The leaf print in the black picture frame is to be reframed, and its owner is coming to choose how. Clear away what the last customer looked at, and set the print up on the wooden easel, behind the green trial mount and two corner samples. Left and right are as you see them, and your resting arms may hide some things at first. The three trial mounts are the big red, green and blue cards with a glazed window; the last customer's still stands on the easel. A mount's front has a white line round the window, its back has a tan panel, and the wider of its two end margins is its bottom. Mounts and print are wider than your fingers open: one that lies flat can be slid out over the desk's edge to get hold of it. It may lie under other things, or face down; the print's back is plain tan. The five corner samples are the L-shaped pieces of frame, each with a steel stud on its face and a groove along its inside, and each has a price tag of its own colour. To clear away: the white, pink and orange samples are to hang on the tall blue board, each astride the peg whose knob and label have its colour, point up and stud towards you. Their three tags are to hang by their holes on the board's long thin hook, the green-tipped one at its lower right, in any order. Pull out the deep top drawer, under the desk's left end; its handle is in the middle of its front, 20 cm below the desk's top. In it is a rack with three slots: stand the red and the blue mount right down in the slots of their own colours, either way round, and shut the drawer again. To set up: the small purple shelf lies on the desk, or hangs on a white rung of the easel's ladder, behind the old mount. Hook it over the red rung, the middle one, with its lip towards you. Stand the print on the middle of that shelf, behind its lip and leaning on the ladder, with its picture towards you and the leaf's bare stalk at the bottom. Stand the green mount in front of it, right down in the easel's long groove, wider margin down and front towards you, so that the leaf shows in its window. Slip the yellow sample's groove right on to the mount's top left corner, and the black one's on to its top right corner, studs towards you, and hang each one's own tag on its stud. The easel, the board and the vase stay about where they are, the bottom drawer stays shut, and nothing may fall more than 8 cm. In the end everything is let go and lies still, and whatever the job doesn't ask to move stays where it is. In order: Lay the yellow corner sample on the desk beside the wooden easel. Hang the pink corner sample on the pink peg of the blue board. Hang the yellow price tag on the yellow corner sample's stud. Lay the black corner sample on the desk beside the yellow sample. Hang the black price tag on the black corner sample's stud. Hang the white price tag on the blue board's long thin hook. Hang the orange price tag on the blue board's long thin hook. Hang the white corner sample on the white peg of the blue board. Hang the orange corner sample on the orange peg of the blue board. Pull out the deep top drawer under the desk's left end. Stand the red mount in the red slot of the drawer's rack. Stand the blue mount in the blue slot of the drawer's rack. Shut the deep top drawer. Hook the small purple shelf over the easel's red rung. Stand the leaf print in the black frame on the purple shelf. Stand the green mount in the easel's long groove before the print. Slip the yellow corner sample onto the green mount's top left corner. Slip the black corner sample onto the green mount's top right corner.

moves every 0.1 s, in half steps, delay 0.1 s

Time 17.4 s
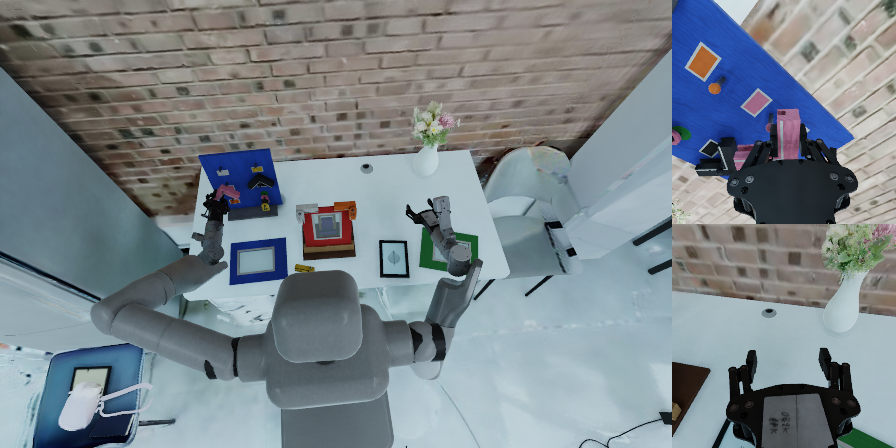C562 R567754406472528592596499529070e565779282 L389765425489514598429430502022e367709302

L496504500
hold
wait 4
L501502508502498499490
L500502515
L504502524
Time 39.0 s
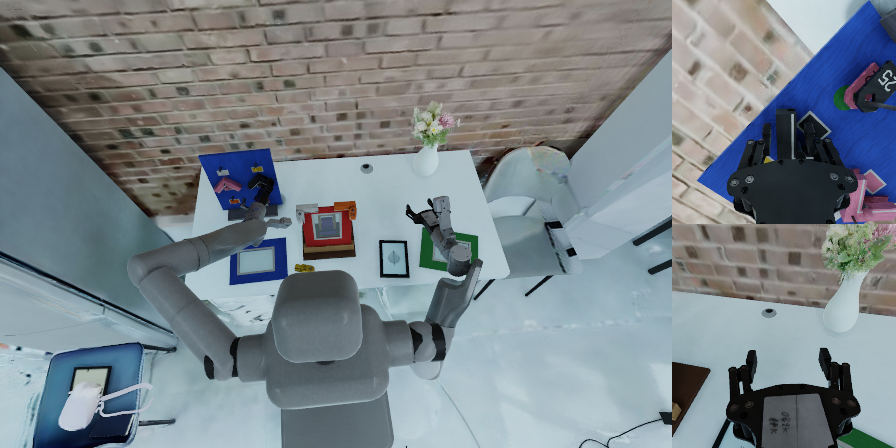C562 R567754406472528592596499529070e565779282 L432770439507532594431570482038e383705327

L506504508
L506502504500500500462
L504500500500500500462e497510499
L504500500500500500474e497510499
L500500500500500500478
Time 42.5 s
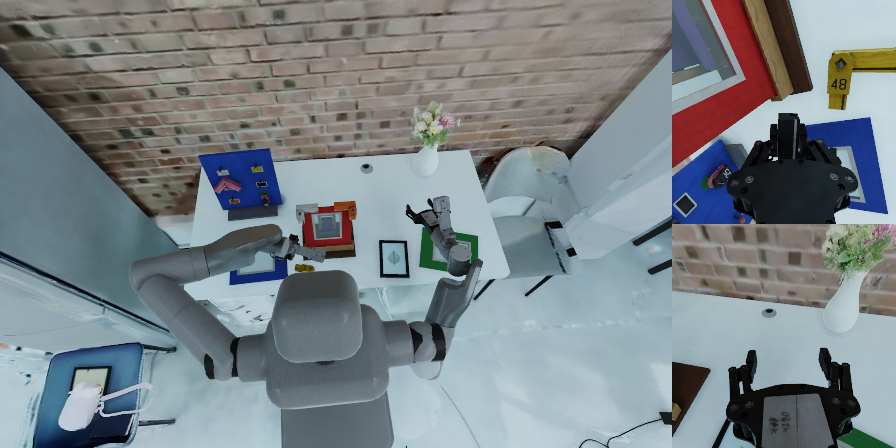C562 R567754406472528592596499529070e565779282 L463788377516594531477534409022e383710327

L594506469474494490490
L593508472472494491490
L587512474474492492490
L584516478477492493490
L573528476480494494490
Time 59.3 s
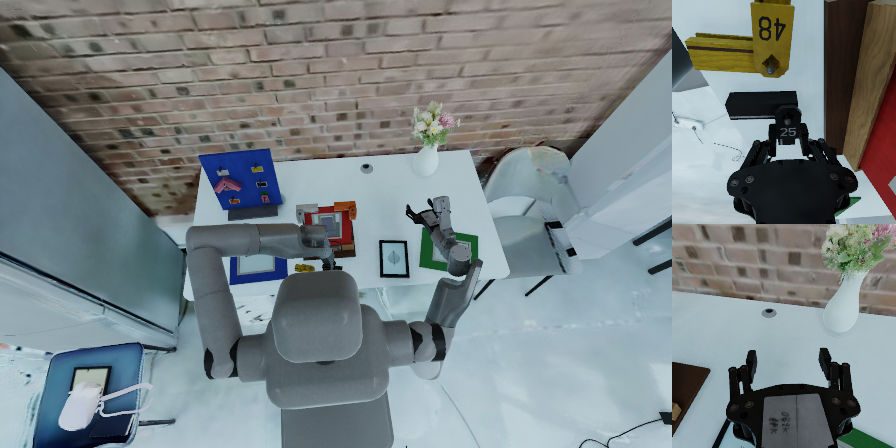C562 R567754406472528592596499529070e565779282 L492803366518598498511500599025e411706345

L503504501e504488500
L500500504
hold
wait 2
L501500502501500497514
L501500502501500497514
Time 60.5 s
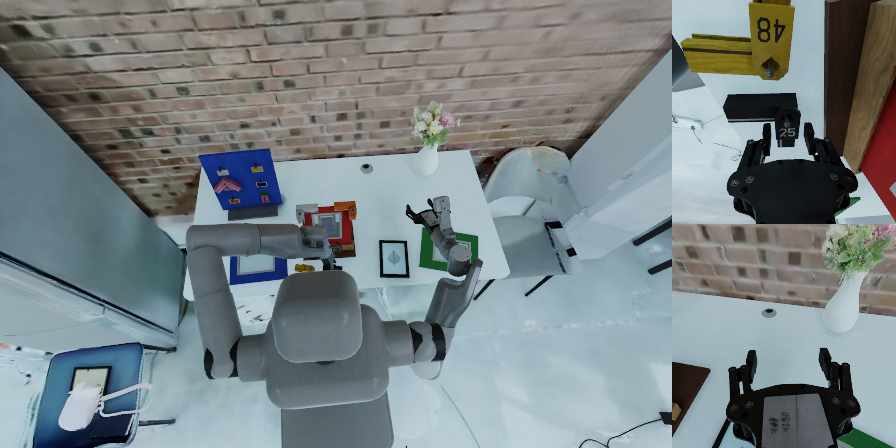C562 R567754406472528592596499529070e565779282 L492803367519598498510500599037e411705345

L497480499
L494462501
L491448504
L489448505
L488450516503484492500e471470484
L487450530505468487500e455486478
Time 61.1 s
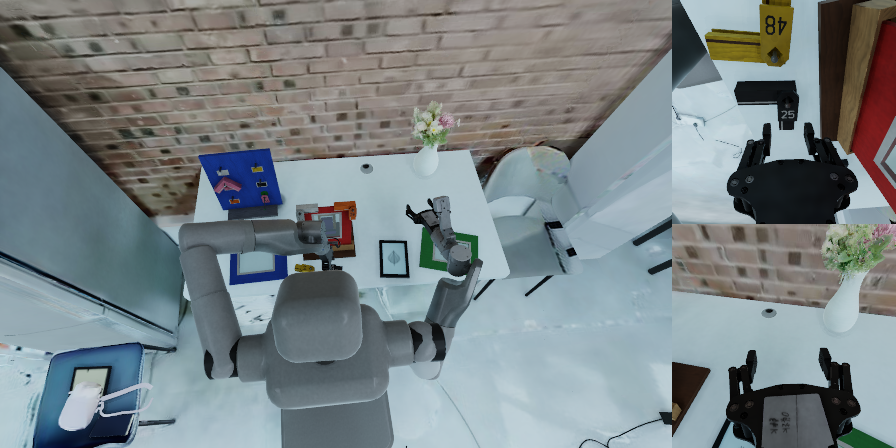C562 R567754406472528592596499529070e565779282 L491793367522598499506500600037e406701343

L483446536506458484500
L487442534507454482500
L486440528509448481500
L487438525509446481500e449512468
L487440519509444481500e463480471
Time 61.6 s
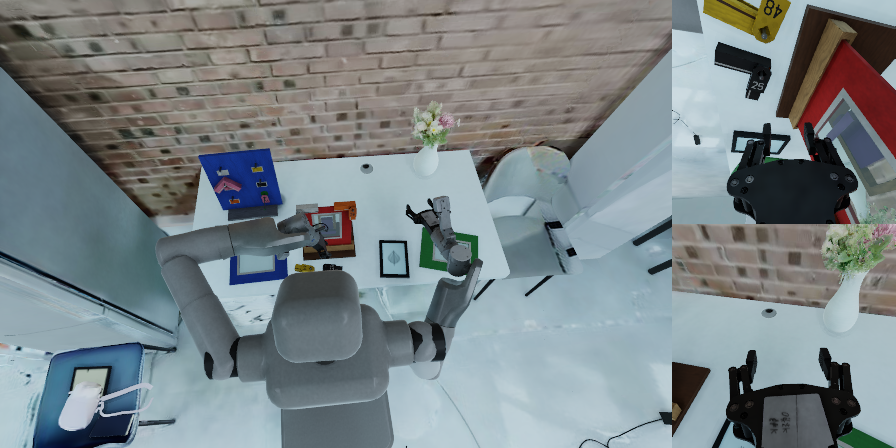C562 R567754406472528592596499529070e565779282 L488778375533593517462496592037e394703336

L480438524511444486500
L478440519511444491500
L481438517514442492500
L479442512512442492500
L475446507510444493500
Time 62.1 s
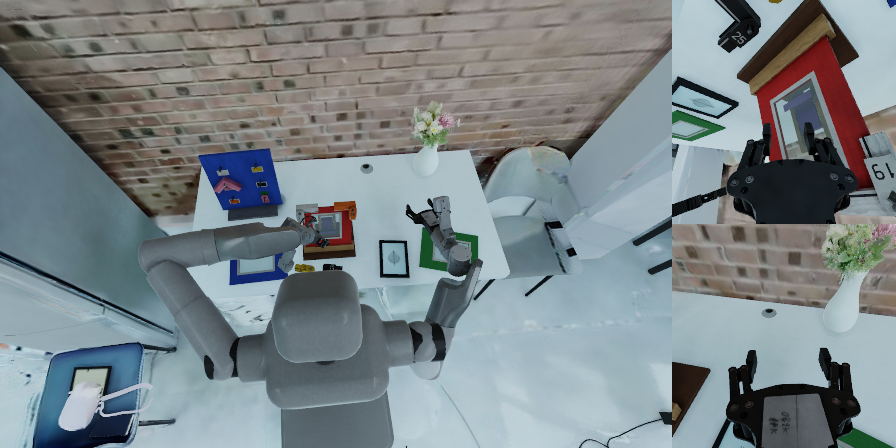C562 R567754406472528592596499529070e565779282 L482763380525587543419495558037e390696332

L470446507511444495500
L471446504511444495500
L466452502511448495500e517446494
L462456504511452495500e515440489
L453460521511456495500
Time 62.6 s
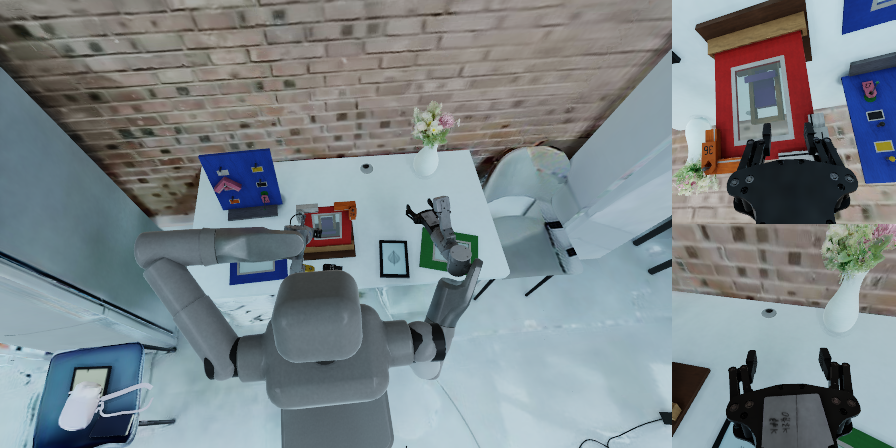C562 R567754406472528592596499529070e565779282 L473751381503582557401497510037e392687331

L455466536510462493500
L470482526506478495500e503468488
L488490512504492500500e503478492
L496496502
hold
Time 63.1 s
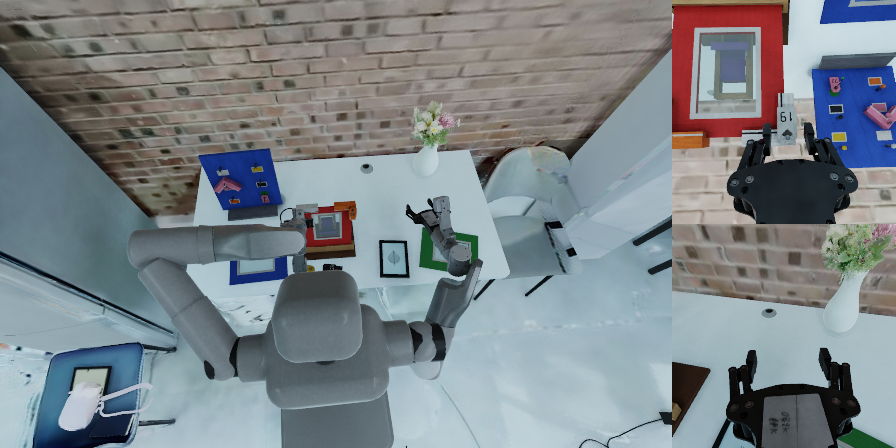C562 R567754406472528592596499529070e565779282 L467747386495579561400500493037e393681329

hold
hold
L499510513
L497522523501500497500
L497526523
L496516511e509470490
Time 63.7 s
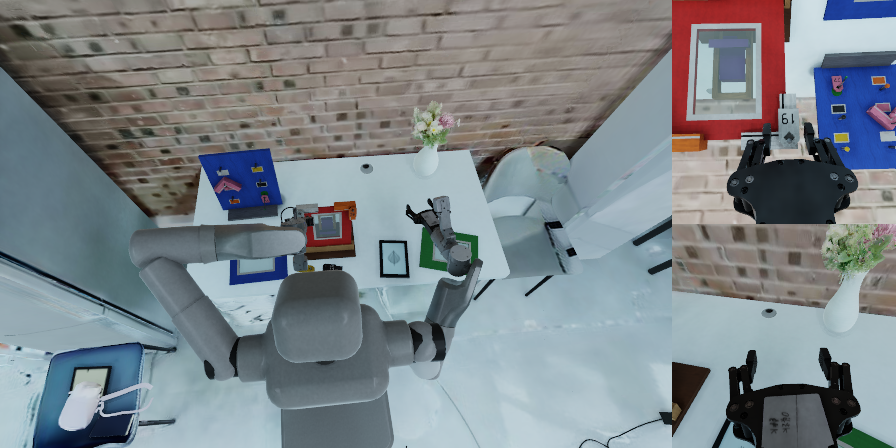C562 R567754406472528592596499529070e565779282 L467750389496579561400501493037e394681329

L498512510e514456487
L496506515
L496510511
L500508509e512474492
L500512509e518468492
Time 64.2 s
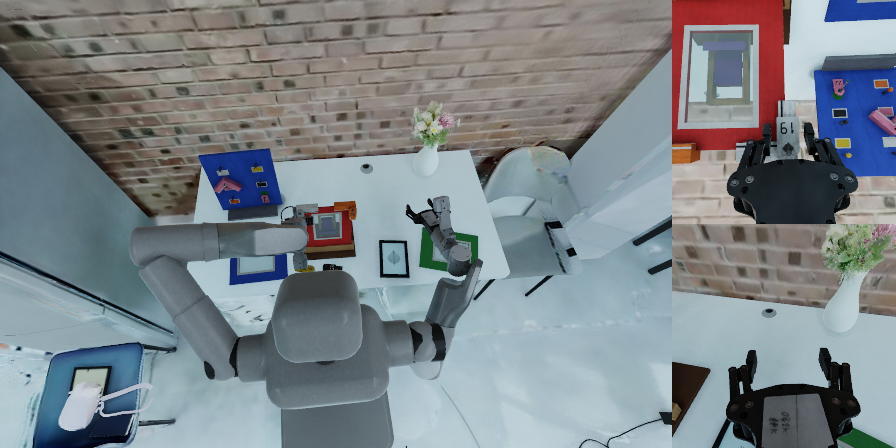C562 R567754406472528592596499529070e565779282 L467754390497580560400502493037e396676329

L495506513
L495506509
L500502504502500499462
L501500502499500498462e506486495
L500502500499500498474e506486495
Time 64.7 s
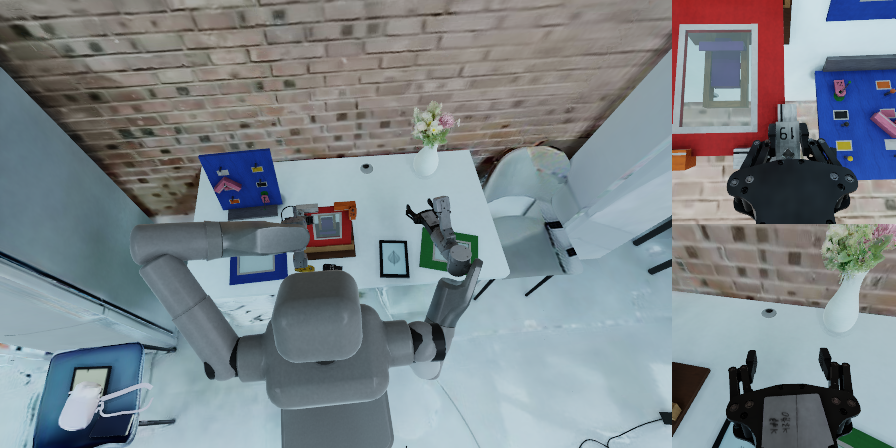C562 R567754406472528592596499529070e565779282 L466754392497579561400502492025e398673328

L500500500500500500475
L500502500501500502475
L500502500500502500475
L500498500
L501494497
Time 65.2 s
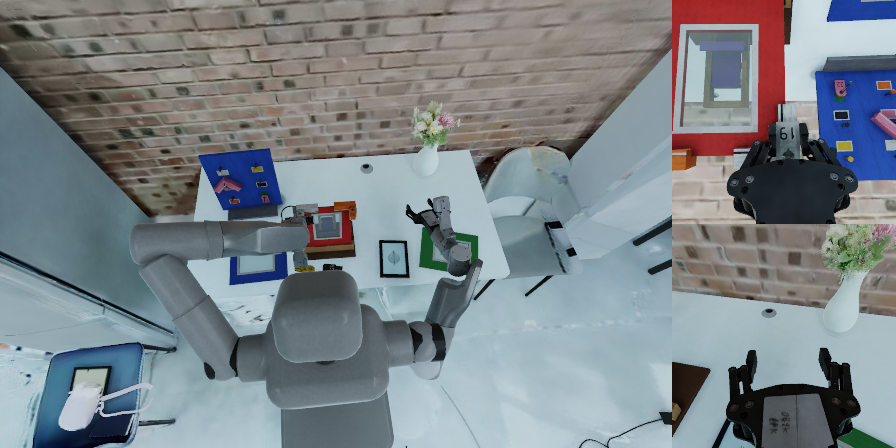C562 R567754406472528592596499529070e565779282 L466754392497579561400501493025e399671327

L501494497
L500496500e506488495
Le507488497
hold
hold
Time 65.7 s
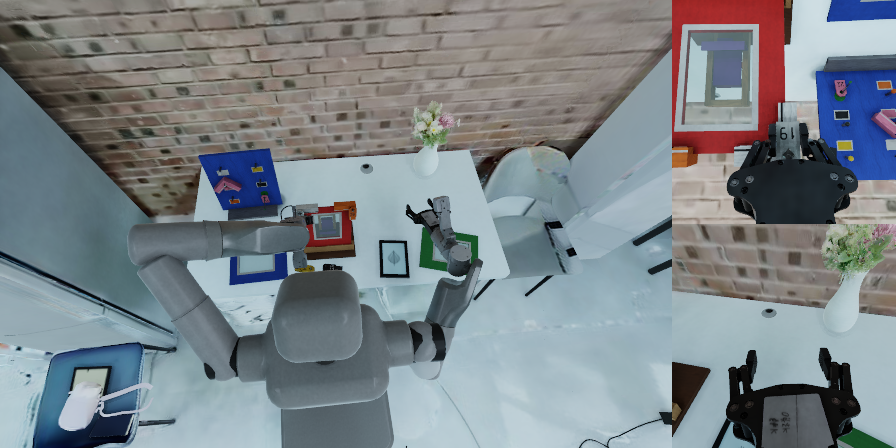C562 R567754406472528592596499529070e565779282 L466754392497579561400501493025e399669326

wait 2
L502498499
hold
L500498496
L500496491e511478491
L501496488e515474489
L499494492
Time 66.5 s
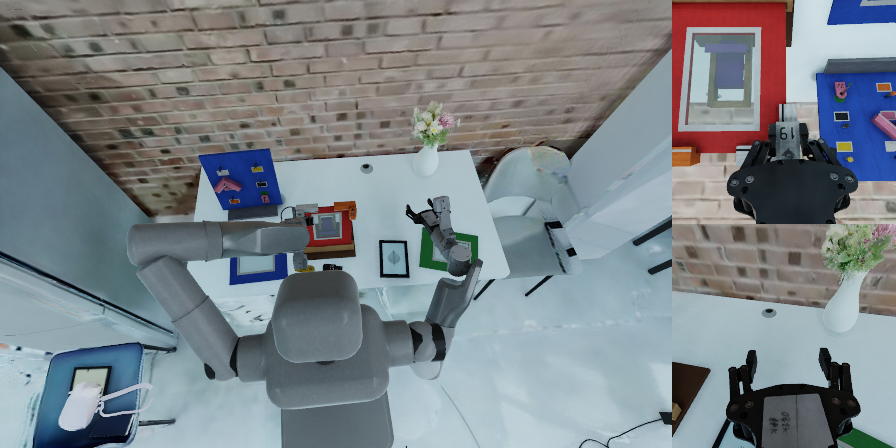C562 R567754406472528592596499529070e565779282 L467753390497579561400502493025e400668325

L501496482
L500494471
L502490466
L503490468e505478482
L488520477495498502490e507488492
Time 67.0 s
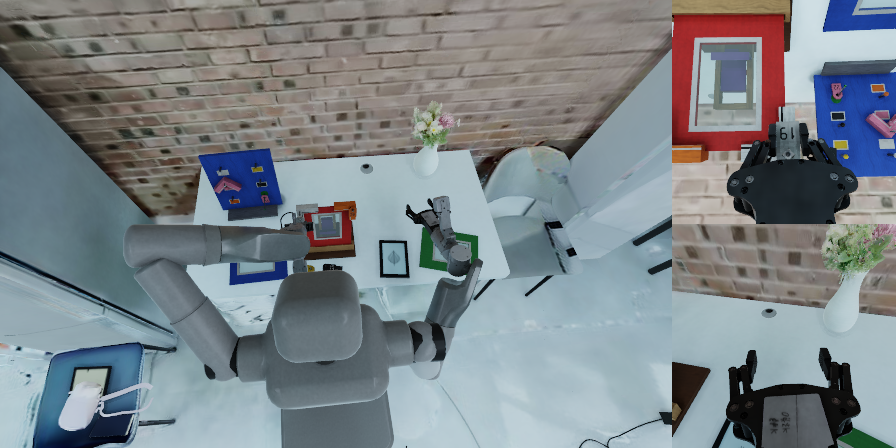C562 R567754406472528592596499529070e565779282 L467752383497579561400502493025e401665323

L469548485488498508490
L466560487485496507490
L460554503490496502490
L450550516494498501490
L441550520494496501490
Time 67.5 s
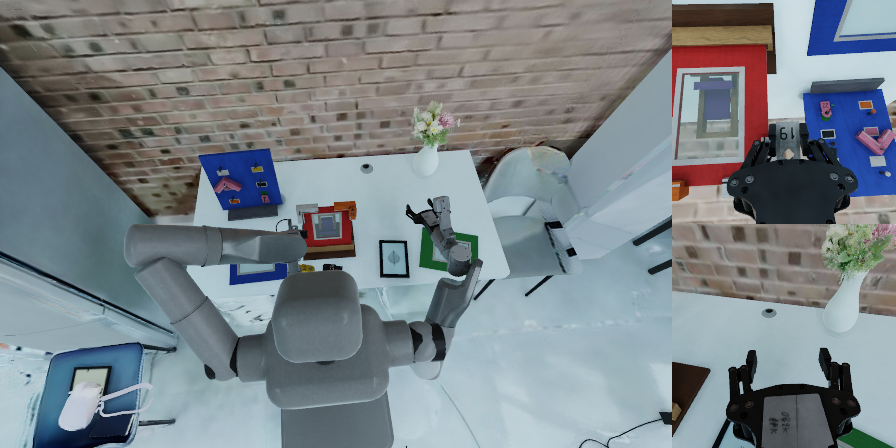C562 R567754406472528592596499529070e565779282 L458764383493584555400498492025e399667324

L459534512496496500490
L464532518e467540504
L461540531497500499490e459554507
L451552533495496498490
L466536522495496498490
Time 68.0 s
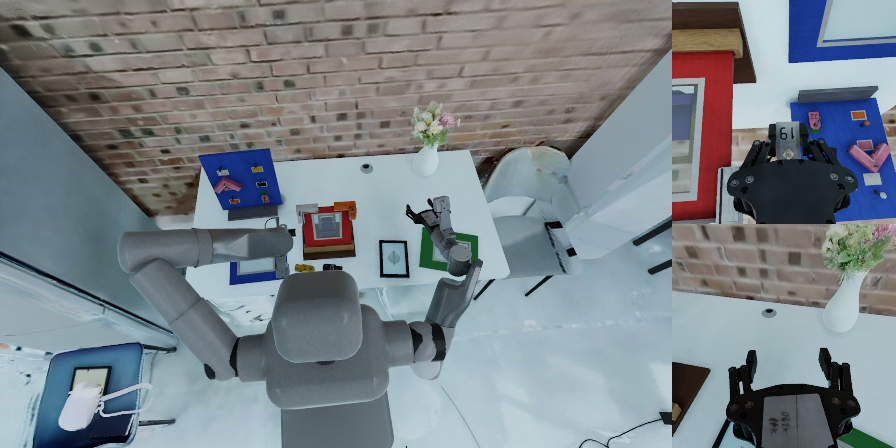C562 R567754406472528592596499529070e565779282 L448773390493585553400498491025e392676325

L468534527e476544504
L467536543e473554508
L459546547
L473532532497498497490
L468532532
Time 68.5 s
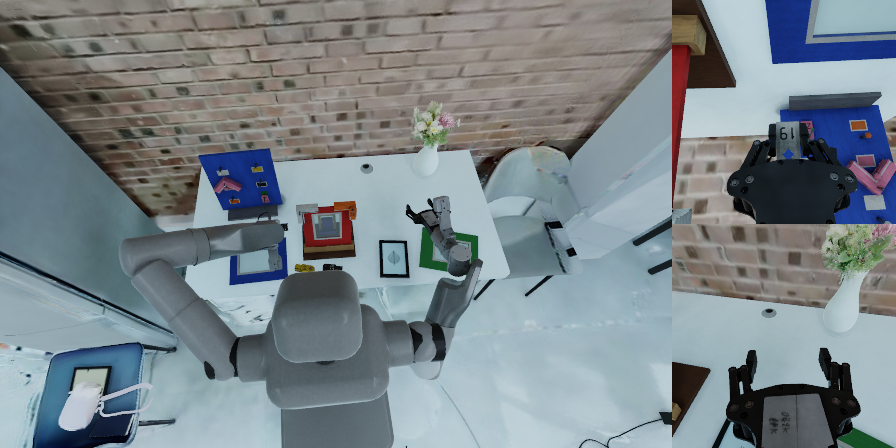C562 R567754406472528592596499529070e565779282 L441781398493586551401498490025e388685326

L463538540e483548506
L458542543497496499490e483554506
L469536529497496497490
L477526526
L477522521
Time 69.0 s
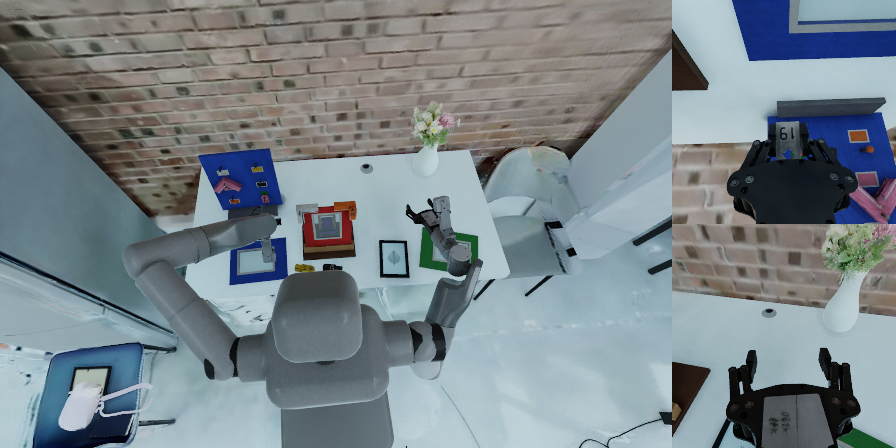C562 R567754406472528592596499529070e565779282 L434789408494586551401499489025e386693328

L478522519e494526501
L483518516e492528501
L485516511
L487512510499498498490
L489512509
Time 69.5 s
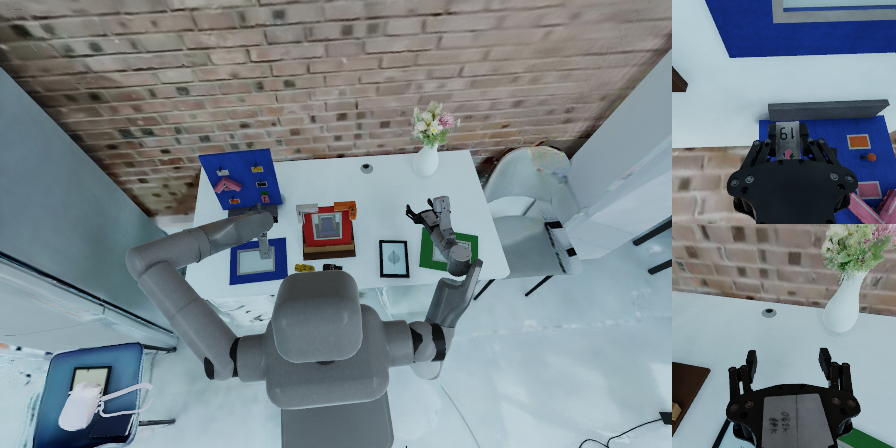C562 R567754406472528592596499529070e565779282 L430792412494586550401500489025e386696328

L488510508
L488510508
L490510507
L493510503
L496506502
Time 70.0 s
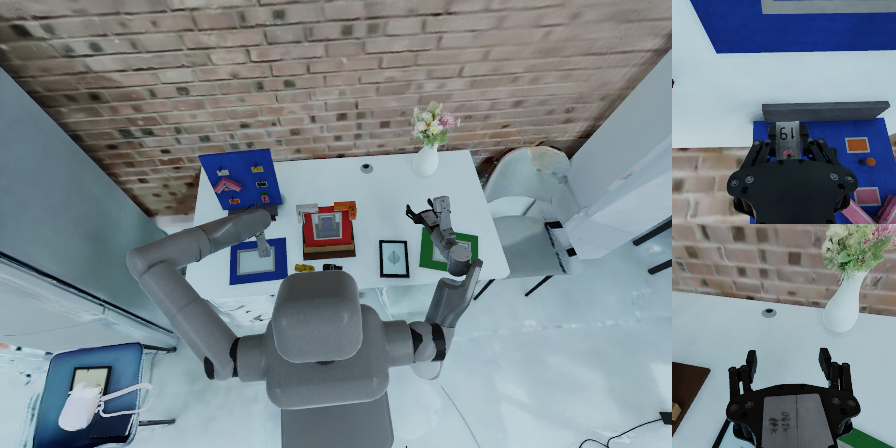C562 R567754406472528592596499529070e565779282 L428794414494586550401500489025e386697329

L497504499
hold
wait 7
L498500505
L499498512
L500496515
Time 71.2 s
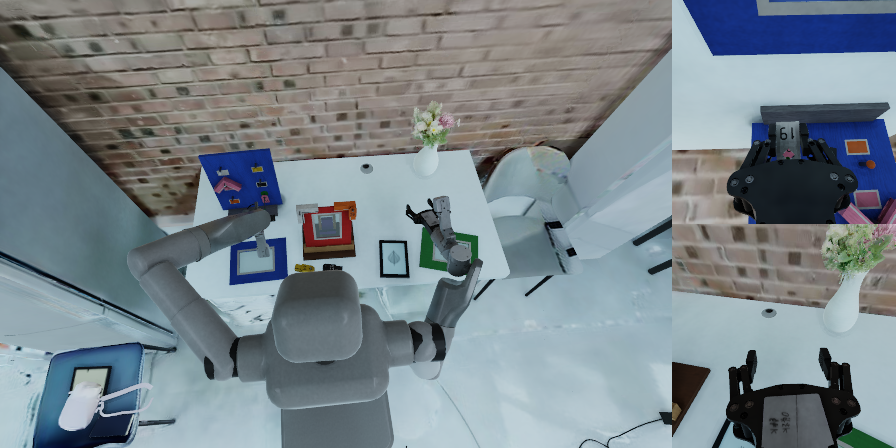C562 R567754406472528592596499529070e565779282 L427795414494586550401499489025e386698329

L502496514499500498490
L502496514
L500496515
L501498513
L501500513
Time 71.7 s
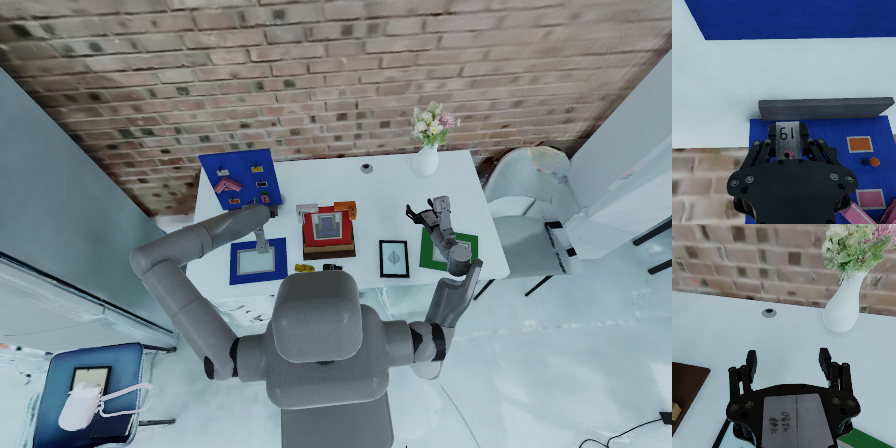C562 R567754406472528592596499529070e565779282 L427794418494587549401500489025e387698330

L502500514
L501498513
L501498513
L502498514
L503498512
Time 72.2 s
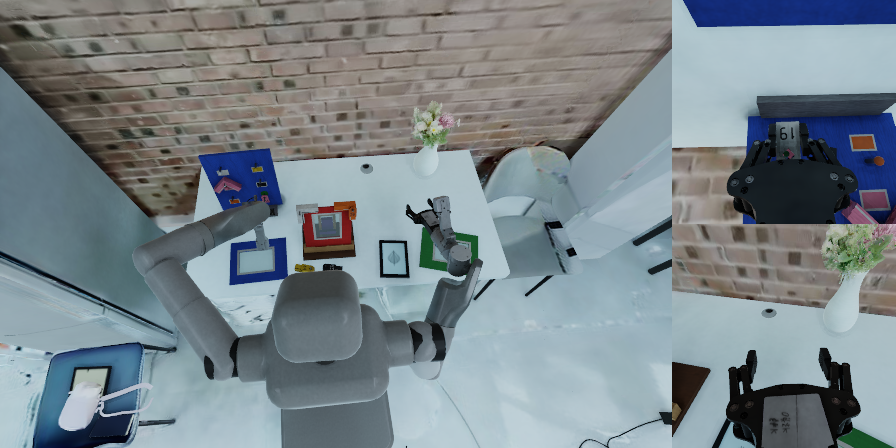C562 R567754406472528592596499529070e565779282 L426794421494587549401500489025e389699332

L503498512
L502500514e502512504
L502500514e502512504
L501500513
L501498513
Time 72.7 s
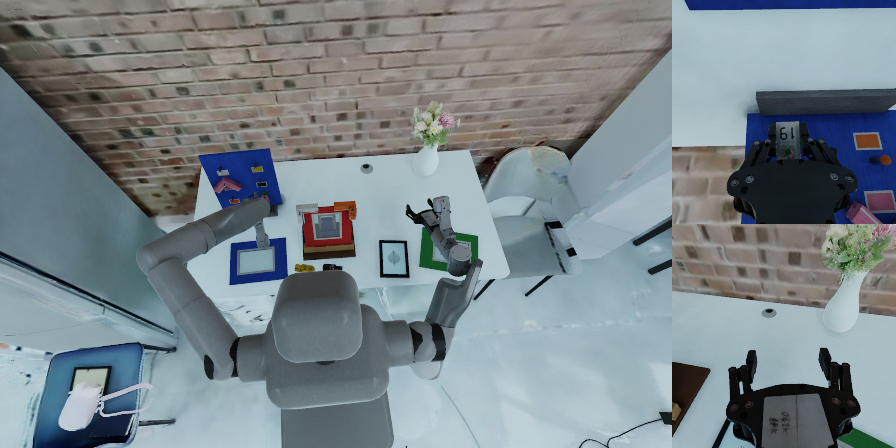C562 R567754406472528592596499529070e565779282 L426794423494587549401500489025e390700333

L503498512
L502498514
L502498514
L501498513
L501498513
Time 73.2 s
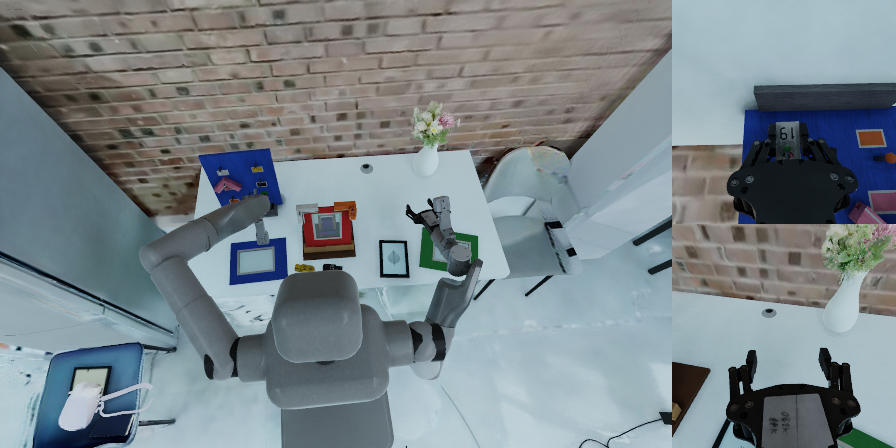C562 R567754406472528592596499529070e565779282 L426794426494587549401500489025e391701334

L502498514
L504498514
L503502507
L503504503
L503504501
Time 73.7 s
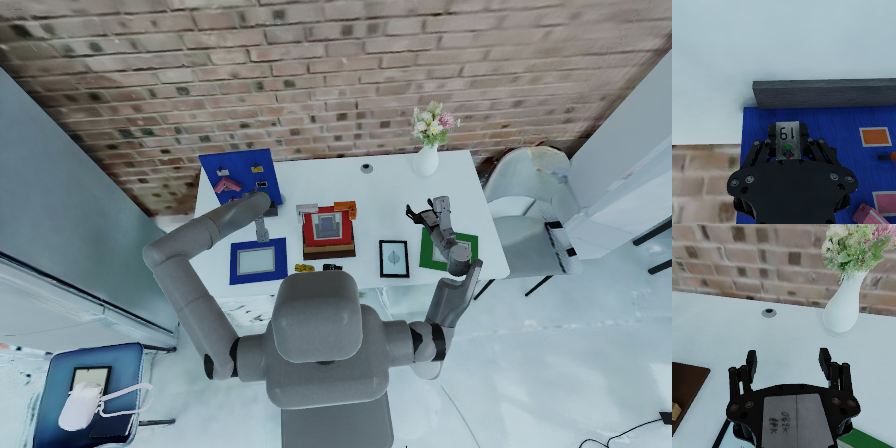C562 R567754406472528592596499529070e565779282 L426795428494587549401500489025e392701335

hold
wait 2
L501500502500500500514
L501500502500500500514
L501500502500500500512
hold
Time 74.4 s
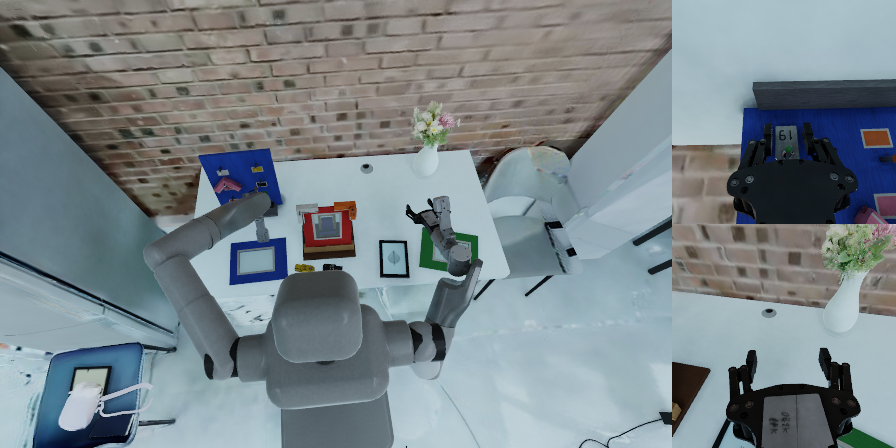C562 R567754406472528592596499529070e565779282 L426795429494587549401500489036e393701335

hold
hold
hold
L504480489
L504464479
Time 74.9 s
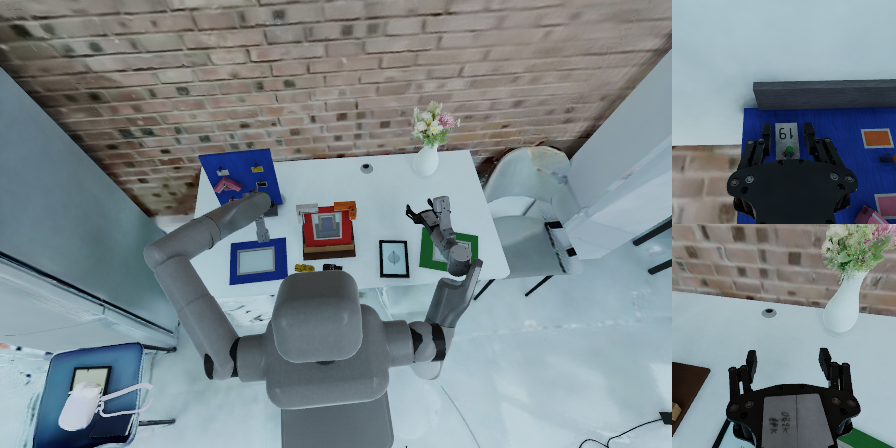C562 R567754406472528592596499529070e565779282 L426794428494587549401500489038e392700334

L501452478
L501450478
L534430483504500498500
L567410488
L591394492505504498500
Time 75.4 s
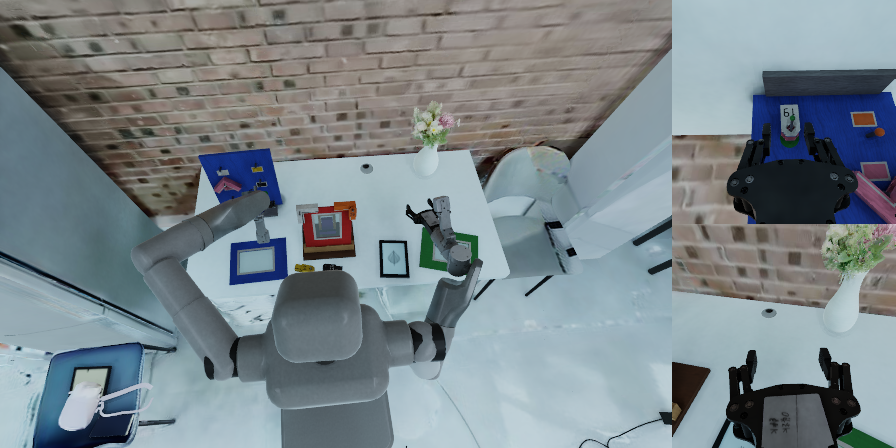C562 R567754406472528592596499529070e565779282 L432780422494587549401500488038e390694332

L595388492507506497500e518470505
L595388486507506497500e520472506
L599392482505506498500
L608402476508504499500
L614412471509504500500
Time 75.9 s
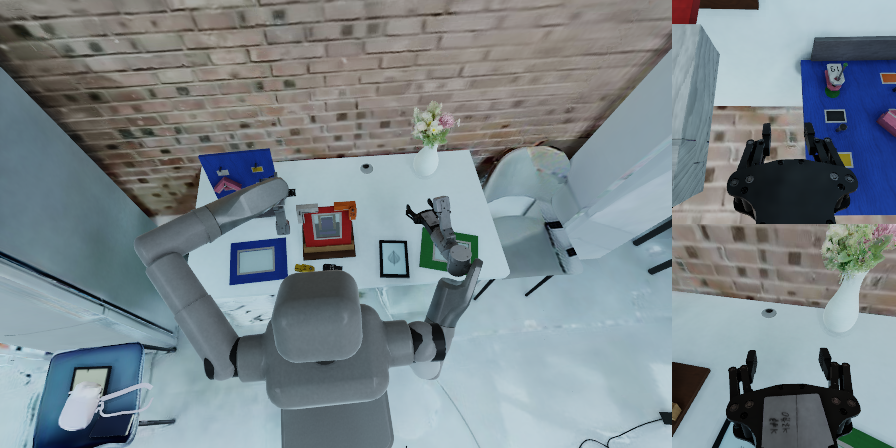C562 R567754406472528592596499529070e565779282 L456754418497585553400503490038e397685333

L614422460507506501500
L615422457509504500500
L612434448509504500500e570438499
L611446439509504500500e574436493
L595466442507504501500
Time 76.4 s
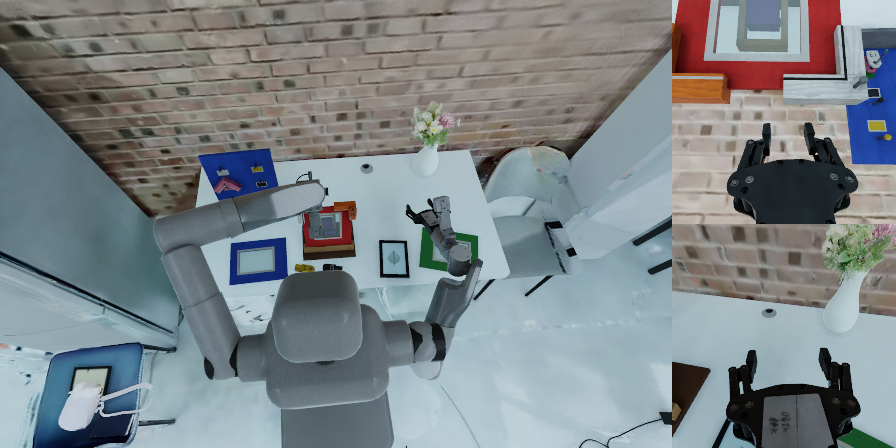C562 R567754406472528592596499529070e565779282 L484738405499582558400504493038e412674335

L584484443504504500500
L572498446e561462490
L568504450504502500500e565458484
L554514465506500504500
L550530469502500505500
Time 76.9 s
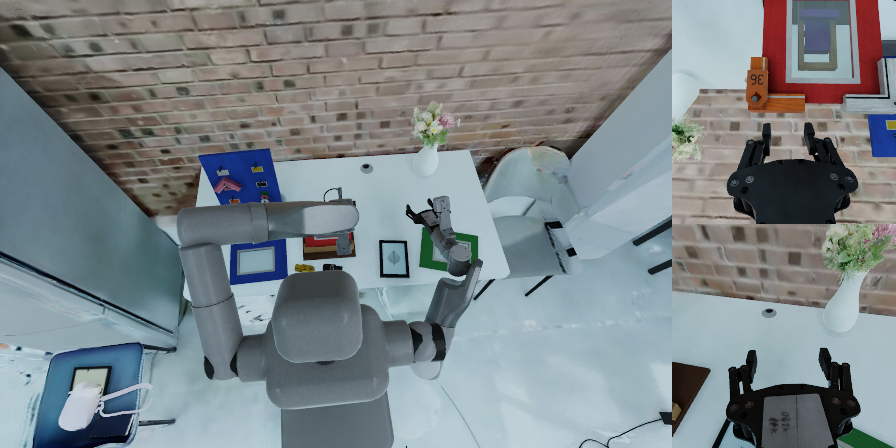C562 R567754406472528592596499529070e565779282 L503738393500580560400504494038e428666334

L544544476501498506500
L539552480501498506500e571496497
L521534488e546490490
L503506501
L498496505
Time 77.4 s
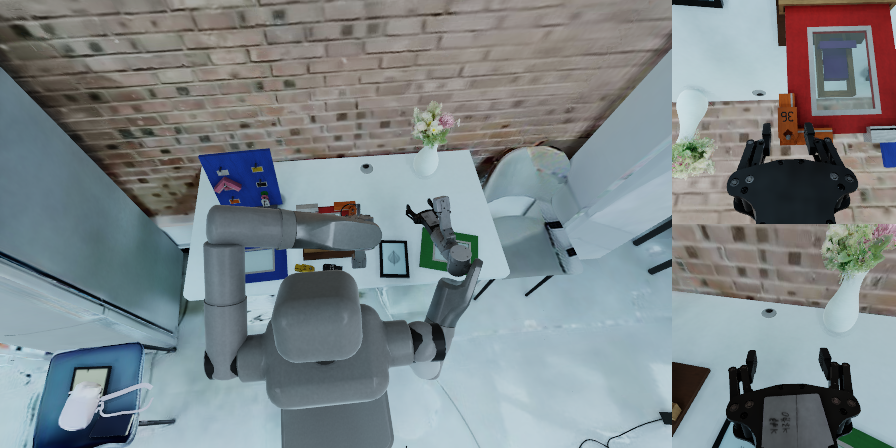C562 R567754406472528592596499529070e565779282 L510747389496580560400500494038e440665335

L499496503
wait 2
L497512512
L496522521502496499500
L496528521
L499518512
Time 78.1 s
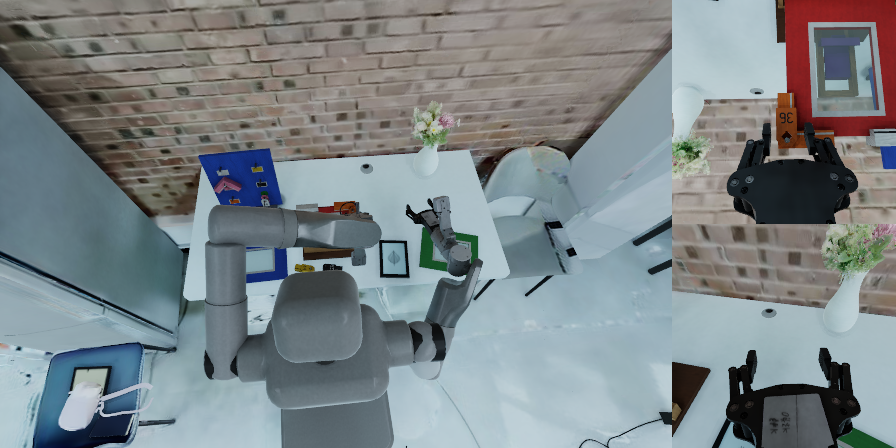C562 R567754406472528592596499529070e565779282 L510750392496579561400501492038e441667335

L498514510
L499514512
L499512507
L499510507e506500499
L499510507
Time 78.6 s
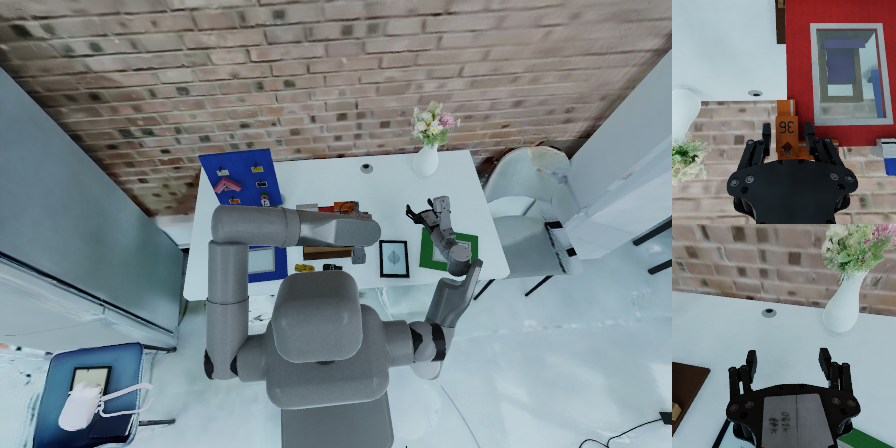C562 R567754406472528592596499529070e565779282 L510753394496579561400501492038e442668337

L498510510
L499508507
L499506503500500500461
L500502500500500500461
L500502500500500500474
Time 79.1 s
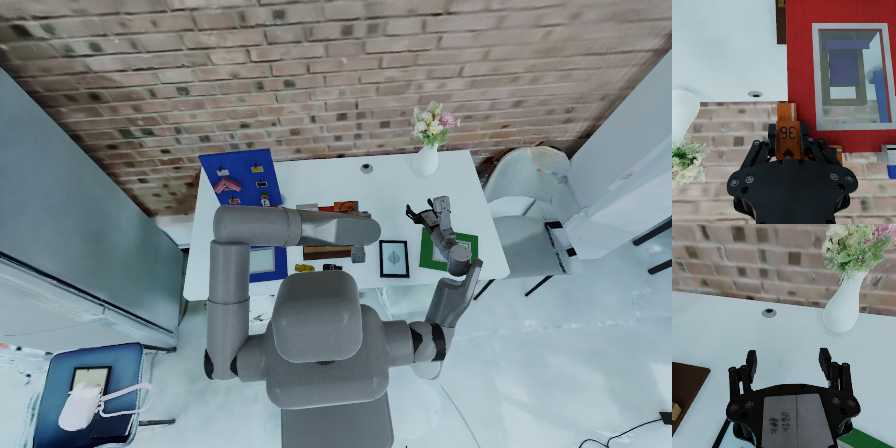C562 R567754406472528592596499529070e565779282 L509754396496579561400501492025e442669337

L500502500500500500475
L500502500500500500475
L500500500500500500475
L499498498
L498494496
L499494498
L499494498
L498496501
L498496501
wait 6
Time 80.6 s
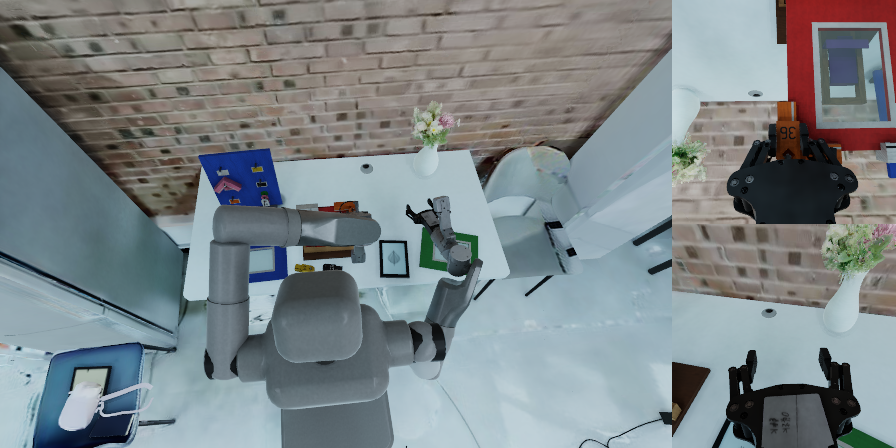C562 R567754406472528592596499529070e565779282 L509753395496579561400501492025e442668336

hold
L501500497
hold
L502498495
L500498491
L501498488
L500498491
L503496481
L502494471
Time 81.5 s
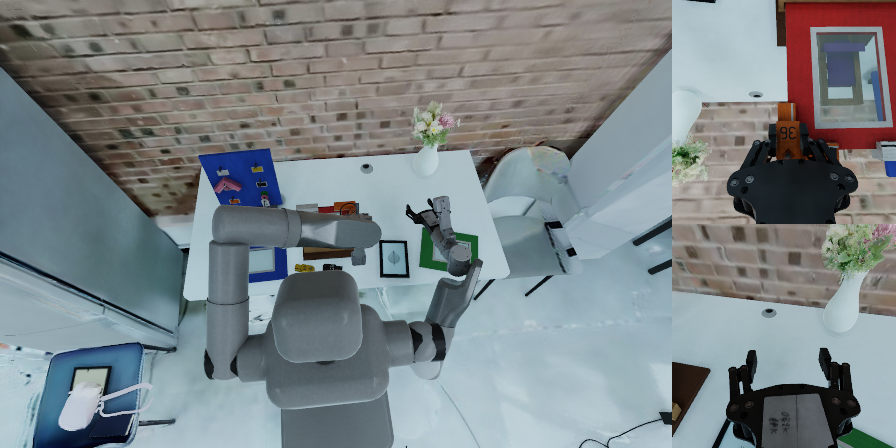C562 R567754406472528592596499529070e565779282 L510753392496579561400501492025e441667336

L504492465
L503492468
L456516476497504497490
L410542481494506496490
L375560486491500500490
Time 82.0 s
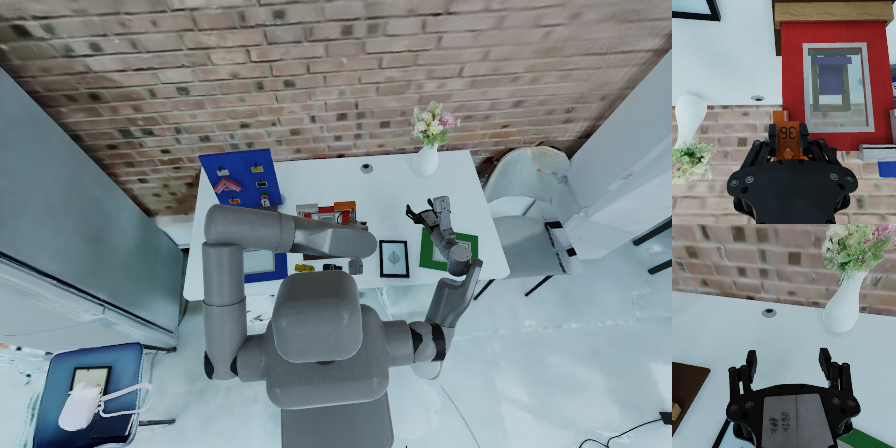C562 R567754406472528592596499529070e565779282 L505754385498580560400502494025e436666334

L371570481490498502490
L375570481490496502490
L379568480488496503490
L385562488491496504490
L388558495493496503490
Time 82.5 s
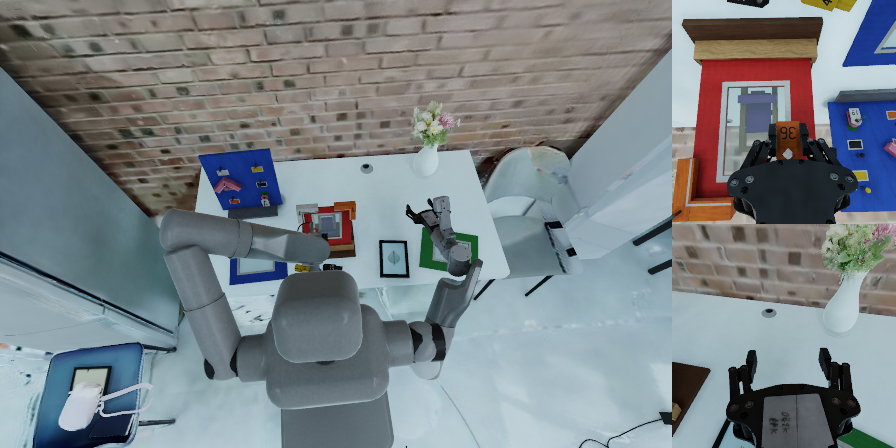C562 R567754406472528592596499529070e565779282 L472770382496584554400500493025e412669332

L394554519494496501490e415544486
L396550538494494501490e413558486
L400552560496492500490
L409552576497494499490
L407554586497494499490e449570499
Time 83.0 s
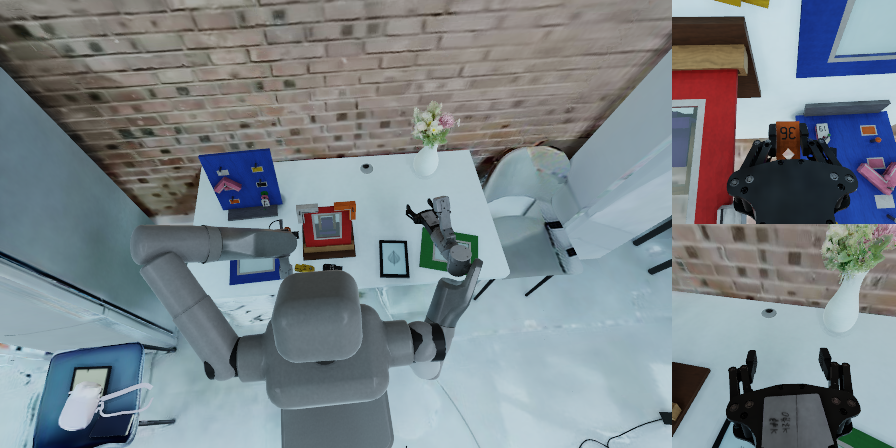C562 R567754406472528592596499529070e565779282 L450781392495586551400499491025e396678329

L404558593e450584501
L406560588496494495490
L412556583498496496490
L442532548e488542503
L477516512e488528499
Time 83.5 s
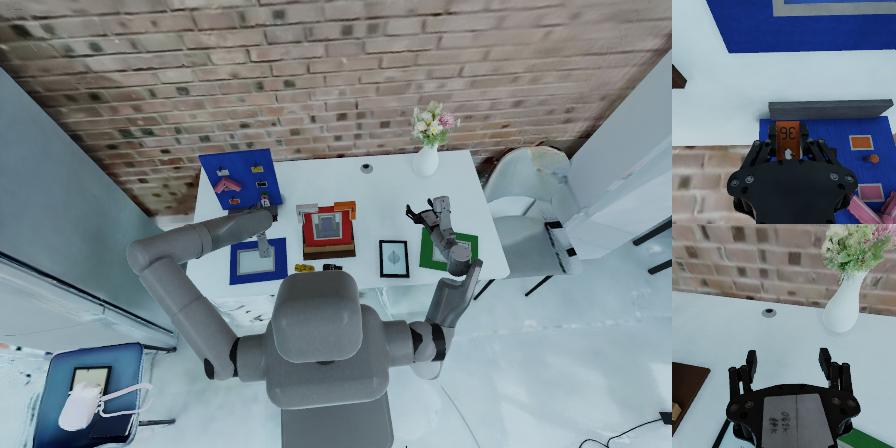C562 R567754406472528592596499529070e565779282 L427794414494586550401499489025e389691330

L504504498
hold
hold
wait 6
L501500506
L500500511497498499490
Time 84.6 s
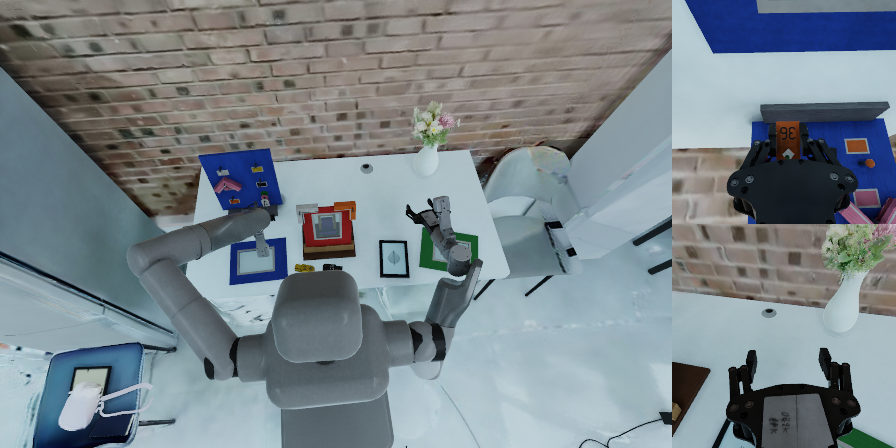C562 R567754406472528592596499529070e565779282 L427794414494586550401500489025e387695330

L501498513
L502498514e496520500
L502500514e494524501
L499502512
L499500512
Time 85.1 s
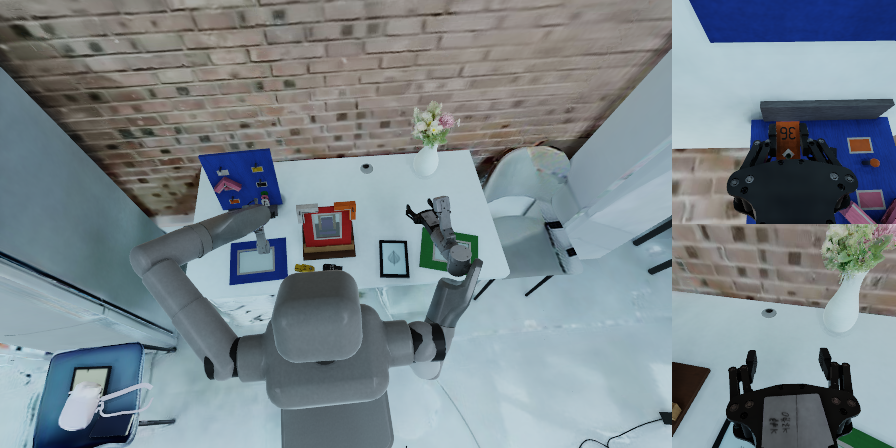C562 R567754406472528592596499529070e565779282 L427794417495587549401501488025e388697330

L499500513
L503500512
L501500513
L501500513
L503500512
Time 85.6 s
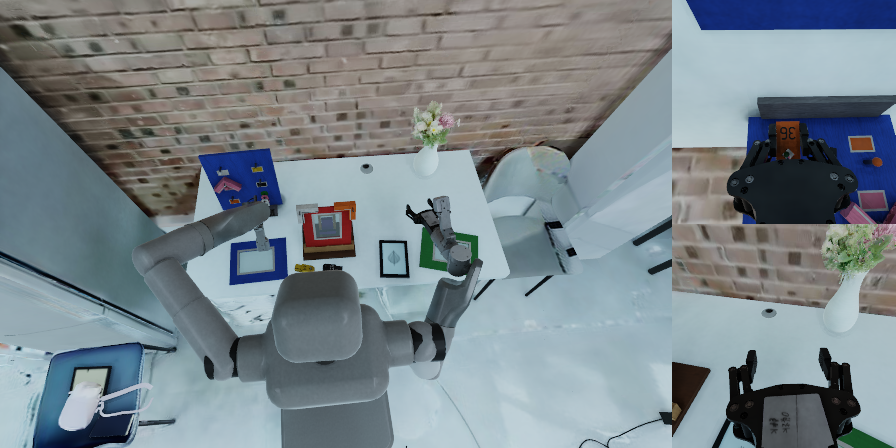C562 R567754406472528592596499529070e565779282 L426794420494587549401500488025e389698331

L501498513
L502500514e502510504
L501500513e502510504
L502500510
L501500513
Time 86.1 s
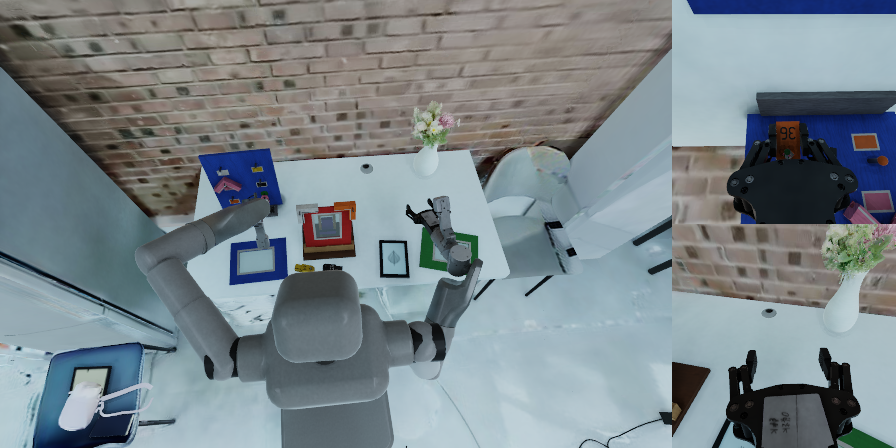C562 R567754406472528592596499529070e565779282 L426794422494587549401500488025e389699332

L504500514
L503502507
L503506503
L503504501
hold
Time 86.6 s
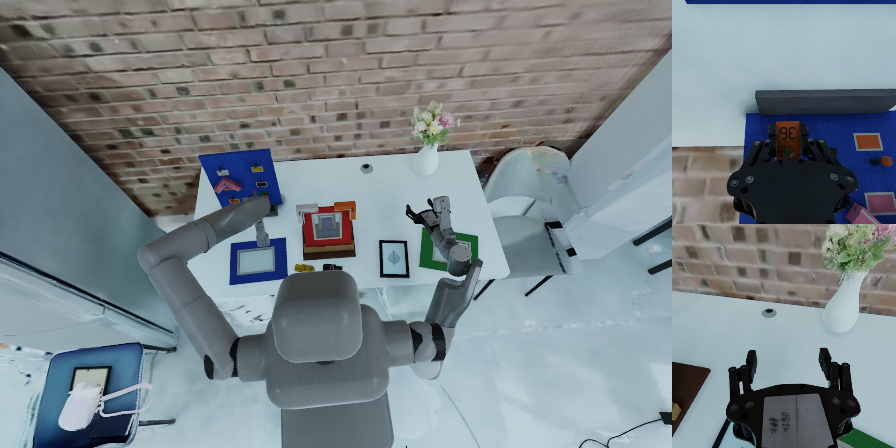C562 R567754406472528592596499529070e565779282 L426795424495587549401501488025e390700333

hold
hold
L503500501500502500514
L503500501500502500514
L500500500500500500512
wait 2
